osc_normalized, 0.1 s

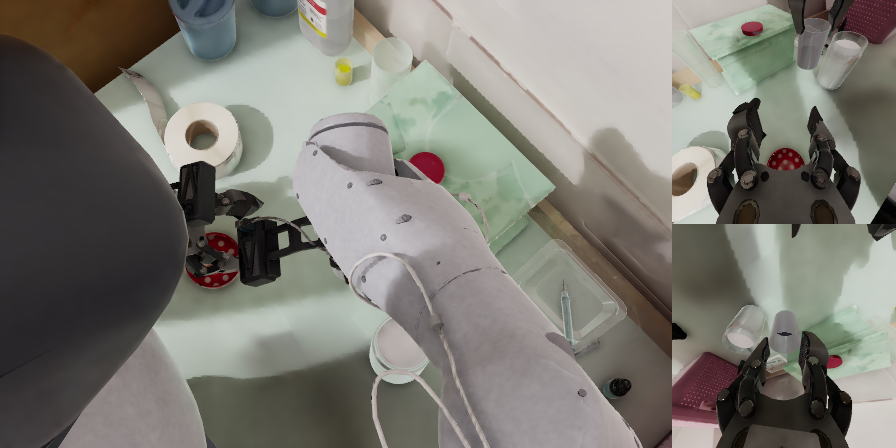R 351 8 168, 0 -1 -100, 57 82 -1, 42. L 287 111 116, 74 -58 -33, -62 -79 -1, 61. Camera 165 -180 1105, 20 23 -95, 76 -65 0

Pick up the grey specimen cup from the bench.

[-0.006, 0.007, 0.004, 0.011, 0.009, -0.005, 1.00, 0.050, -0.118, 0.027, -0.122, -0.153, 0.015, -0.03]
